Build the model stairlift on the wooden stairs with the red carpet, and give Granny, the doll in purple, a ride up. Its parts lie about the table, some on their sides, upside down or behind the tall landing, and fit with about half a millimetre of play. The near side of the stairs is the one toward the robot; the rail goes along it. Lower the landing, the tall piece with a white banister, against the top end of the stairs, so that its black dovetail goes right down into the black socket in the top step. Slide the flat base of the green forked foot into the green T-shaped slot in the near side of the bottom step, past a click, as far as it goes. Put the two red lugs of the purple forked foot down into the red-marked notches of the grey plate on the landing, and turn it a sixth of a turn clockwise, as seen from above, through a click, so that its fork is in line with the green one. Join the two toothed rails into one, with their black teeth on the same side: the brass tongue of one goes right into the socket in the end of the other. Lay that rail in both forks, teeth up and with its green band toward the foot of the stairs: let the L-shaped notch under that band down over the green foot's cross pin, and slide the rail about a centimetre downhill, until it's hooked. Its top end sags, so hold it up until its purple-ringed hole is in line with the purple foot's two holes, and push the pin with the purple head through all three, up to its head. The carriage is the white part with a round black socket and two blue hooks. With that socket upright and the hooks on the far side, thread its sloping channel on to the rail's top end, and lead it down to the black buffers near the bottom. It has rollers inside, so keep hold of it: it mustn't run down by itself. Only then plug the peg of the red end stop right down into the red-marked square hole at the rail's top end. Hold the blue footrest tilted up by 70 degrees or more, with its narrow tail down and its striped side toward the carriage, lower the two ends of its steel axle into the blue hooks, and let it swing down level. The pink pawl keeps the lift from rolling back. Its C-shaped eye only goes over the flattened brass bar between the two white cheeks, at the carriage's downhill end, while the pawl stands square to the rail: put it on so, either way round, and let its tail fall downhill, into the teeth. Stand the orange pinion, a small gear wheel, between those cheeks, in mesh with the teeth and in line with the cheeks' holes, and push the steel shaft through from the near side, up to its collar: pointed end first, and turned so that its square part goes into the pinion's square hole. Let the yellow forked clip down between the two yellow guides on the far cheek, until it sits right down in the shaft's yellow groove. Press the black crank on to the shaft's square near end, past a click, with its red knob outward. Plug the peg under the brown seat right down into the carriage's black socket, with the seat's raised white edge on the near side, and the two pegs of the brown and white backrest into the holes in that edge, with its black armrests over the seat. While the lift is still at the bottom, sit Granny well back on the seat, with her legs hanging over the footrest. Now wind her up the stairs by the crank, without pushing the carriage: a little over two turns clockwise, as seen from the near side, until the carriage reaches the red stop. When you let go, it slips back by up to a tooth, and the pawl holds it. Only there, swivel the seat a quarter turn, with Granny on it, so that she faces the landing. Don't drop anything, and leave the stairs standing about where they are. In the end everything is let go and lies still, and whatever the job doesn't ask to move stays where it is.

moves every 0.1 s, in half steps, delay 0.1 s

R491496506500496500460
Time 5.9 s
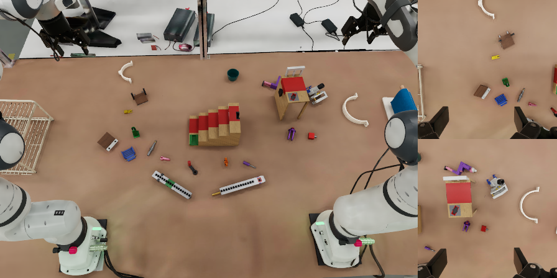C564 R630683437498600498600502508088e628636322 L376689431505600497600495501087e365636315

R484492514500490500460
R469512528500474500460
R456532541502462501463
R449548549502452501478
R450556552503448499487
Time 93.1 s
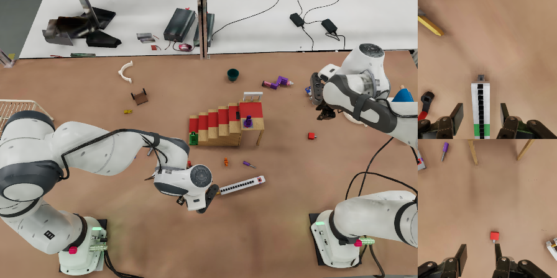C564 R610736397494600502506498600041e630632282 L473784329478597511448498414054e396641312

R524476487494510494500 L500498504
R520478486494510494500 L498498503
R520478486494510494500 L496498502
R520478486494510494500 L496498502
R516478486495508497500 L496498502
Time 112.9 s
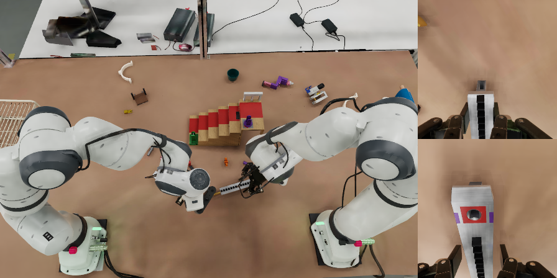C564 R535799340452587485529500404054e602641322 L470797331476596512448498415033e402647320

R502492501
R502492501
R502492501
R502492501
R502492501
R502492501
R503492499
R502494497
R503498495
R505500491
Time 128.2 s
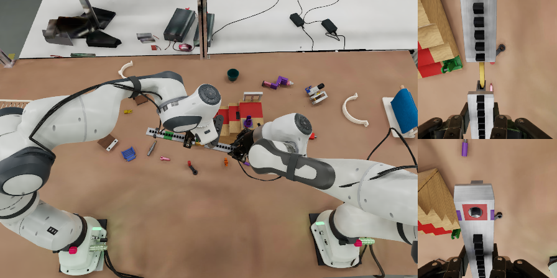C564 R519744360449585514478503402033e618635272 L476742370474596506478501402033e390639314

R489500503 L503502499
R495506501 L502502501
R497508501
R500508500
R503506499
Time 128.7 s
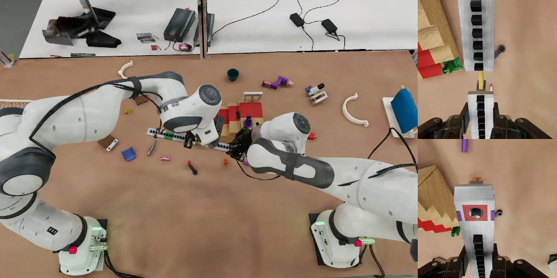C564 R517744361448584513478502402033e618635273 L477742370475597507478501403033e390639314

R504506500
R505504499
R505502499 L498498503
R504502500 L498496503
R504502500 L498496503
R504502500 L498496503
R504502500 L498496503
R505502499 L496498502
R505502499 L497498501
R505502499
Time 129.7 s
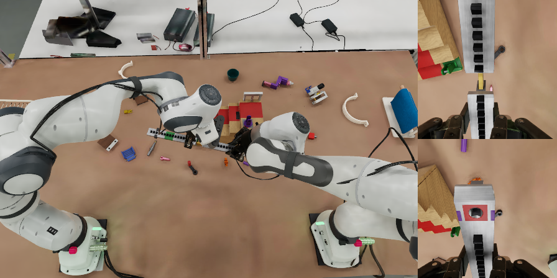C564 R517744361448584513478502402033e617635274 L477743370475597506478500403033e391640315

R504502498
R504502498
R505502496
R491502499502500501490 L498498499
R480502502502500504490 L501498498
R472502504
R462502505
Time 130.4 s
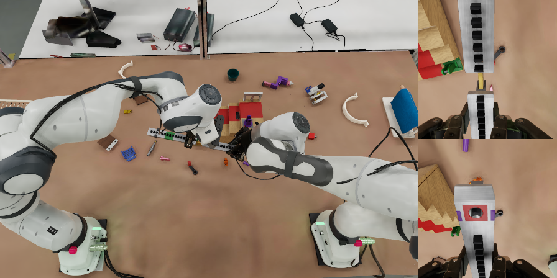C564 R517744361448584514479503402033e617635275 L477743371475597506478501402033e391640315

R457502505
R456500504 L502498497
R456498504 L506498494
R457496505 L510498495
R458496503 L513496494
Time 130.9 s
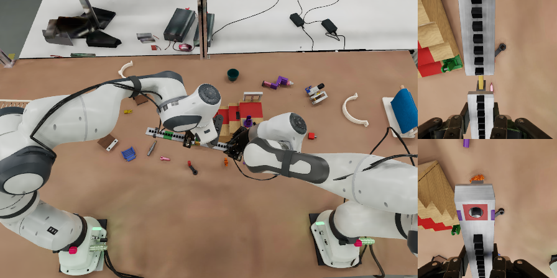C564 R515745362448584514479504402033e616634278 L475743371474596506478500402033e390640315

R458494503 L515496495
R457490502 L523496493499500495490
R452488501 L531496491498500492490
R451484500497502505490 L540496489499502490490
R446482500498502508490 L546496486498502487490
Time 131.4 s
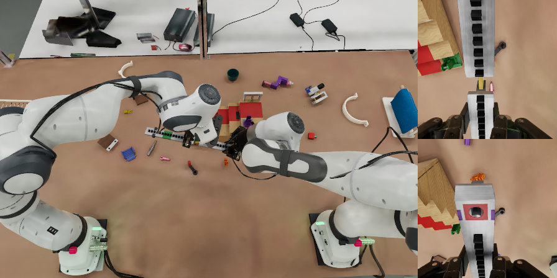C564 R514745363448584515480504402033e615634279 L475743371473596506479500402033e390640315

R449484499498502508490 L546496486498502487490
R449484499498502508490 L546496486498502487490
R454486498496502507490 L541496487499502490490
R459488498496502507490 L535496489498502492490
R463490499497502505490 L530496490500502493490
R466492498 L522496490
R471494498 L519496493500500496490
R471494498 L519496493
R471494498 L519496493
R471494498 L519496493
R471494498 L519496493
R471494498 L519496493
R471494498 L519496493
R471494498 L519496493
R471494498 L519496493
R486498492498504503490 L524496491
R505502484500508504490 L528496489500502493490
R503496483498506503490 L532496489498502492490
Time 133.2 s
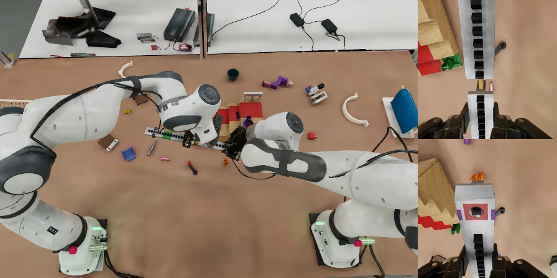C564 R513745362448584514479504402033e615634280 L475743371473596506479500402033e390640315

R499490486497504501490 L535496489498502492490
R496484491500500500490 L537498490499502490490
R494480494 L538498491499502490490
R492480498501496503490 L541498490497502489490
R490480501501496505490 L544498489497502489490
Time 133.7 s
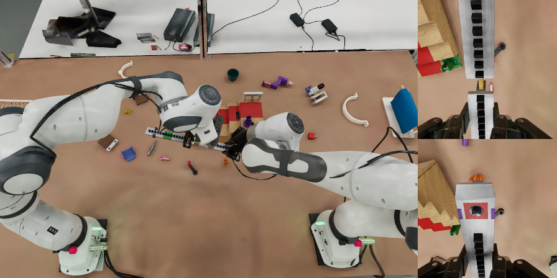C564 R514745362448584514480503402033e615634280 L475743371473596506478501402033e390640315

R486482501502496508490 L547498489498502487490
R482484499500500512490 L548500487498502487490
R478486494500504512490 L546500486497500489490
R474488489500508512490 L543500487497500489490
R470488491500508504490 L522500490497500493490
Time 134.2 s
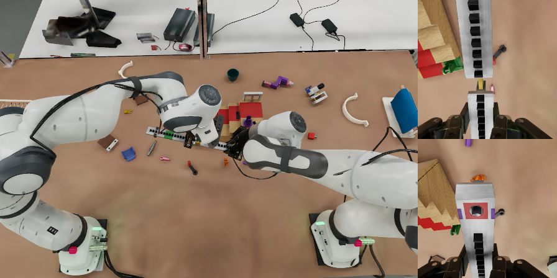C564 R515746363447584513481504402033e616634280 L476743371475596507478501402033e390640315

R468490495498506499490 L505498496498500499490
R464490497 L505498496
R462490498 L505498496
R462492500 L507498497
R461492502 L507498497
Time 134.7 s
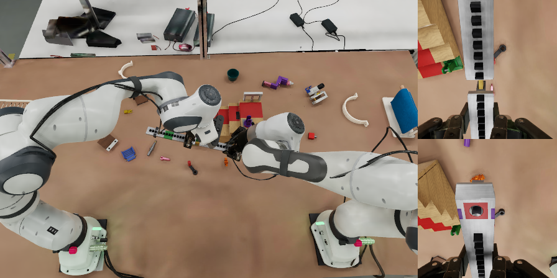C564 R514745362448584514480504402033e615634280 L476743371474596507478501402033e390640315

R457490502 L516498493498500496490
R452486501499502506490 L526498492497500493490
R448482501498502508490 L534498490498500492490
R443478501499502509490 L545498488497500489490
R446478500499502509490 L545498488497500489490
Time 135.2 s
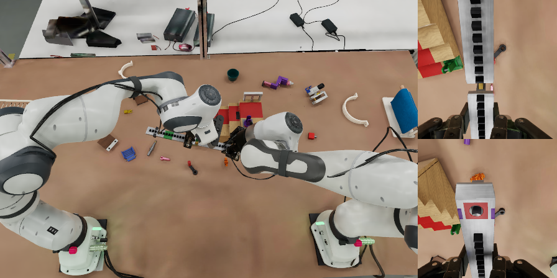C564 R513745363449585514480504402033e615634281 L476743371474596507478501402033e390640315

R446478500499502509490 L545498488497502489490
R449478499498502508490 L545498488497502489490
R449478499498502508490 L545500488497502489490
R451478500498502508490 L545500488497502489490
R452478499498502508490 L544500489497502489490
R456482499498502508490 L537498490496500491490
R461484499499502506490 L530498493498500492490
R465486500499502506490 L525498494497500493490
R469488500 L518498494498500496490
R475490499498502503490 L512498496
R478494498 L507498497498500499490
R478494498 L507498497
R478494498 L507498497
R478494498 L507498497
R478494498 L507498497
R478494498 L507498497
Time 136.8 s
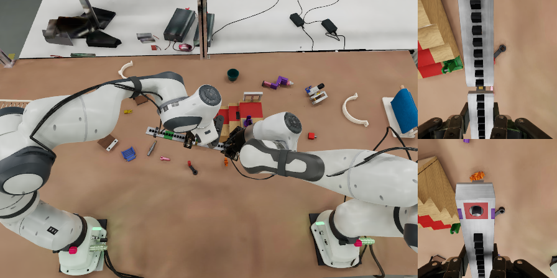C564 R512745363448584514480504402033e615634281 L476743371474596507478501402033e390640315

R479494499 L508498498
R481492500 L508498498
R481492500 L508498498
R482492499 L508498498
R484494500 L508498498
R486494501 L508498498
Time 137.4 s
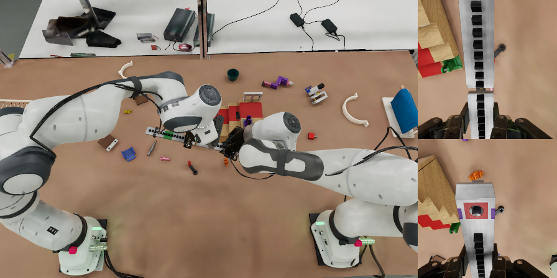C564 R511745363448584514480504402033e614634282 L476743370474596507478501402033e390640315

R486494501 L508498498
R486494501 L508498498
R490502497501504505490 L514498497
R495508492501508510490 L519498495499500495490
R494504491500506507490 L522498495499500495490
R494496491502502501490 L526500492497500493490
R493488496501498498490 L529500492498500492490
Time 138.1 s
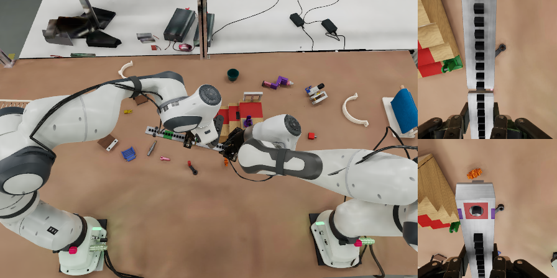C564 R511746362446583515478503403033e614634283 L476742371474596507478501402033e390640315

R491484499499496497490 L533500492498500492490
R490484501499494502490 L535500493498500492490
R490486505500492504490 L533502492498500492490
R490490505499492509490 L536504491496500491490
R487492506502494513490 L538504491497502489490
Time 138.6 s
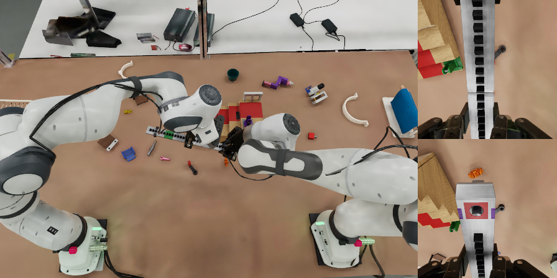C564 R511745363447583515480504402033e614634283 L477742370475597507478501402033e390640315

R481494500501500514490 L541506490497502489490
R476494497500504512490 L543508487495502490490
R475492494500504504490 L528506489497502493490
R477490495499502497490 L514506492498500496490
R474486496498502499490 L522506490496502495490
